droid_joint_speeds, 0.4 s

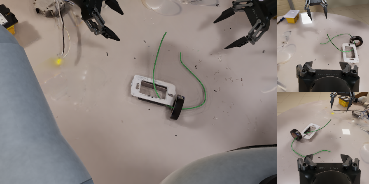R joints -151 -54 67 60 73 29 -64, 512 -181 110, -14 73 -67, 98 20 0, 80. L joints 146 65 -52 -63 -90 -30 56, 528 87 115, -13 -73 -67, -98 18 0, 80. Camera -17 204 868, 42 -17 -89, -8 -98 15

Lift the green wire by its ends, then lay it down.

[-0.02, 0.06, 0.07, 0.02, -0.03, -0.05, 0.00, 0.21, 0.02, -0.05, -0.10, 0.00, 0.08, 0.05, 0.00, 0.21]
